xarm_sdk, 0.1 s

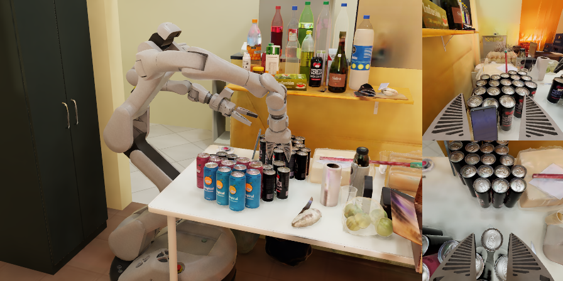R 555 -49 162, 0 41 -91, 100 2 1, 71. L 347 268 218, 93 2 -36, 1 -100 -2, 119. Base. Camera 859 -1687 837, -33 88 -34, 94 35 0
right.set_servo_cartesian([555.0, -48.7, 161.8, 179.6, -24.1, 91.2])
right.set_gripper_position(501)
left.set_servo_cartesian([347.1, 267.8, 218.1, -176.2, -68.9, -3.0])
left.set_gripper_position(841)
base.move(0.0, 0.0, 0.0)

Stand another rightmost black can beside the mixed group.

right.set_servo_cartesian([554.6, -49.7, 197.9, 179.7, -24.1, 91.2])
right.set_gripper_position(511)
left.set_gripper_position(840)
base.move(-0.2, -0.1, 0.0)
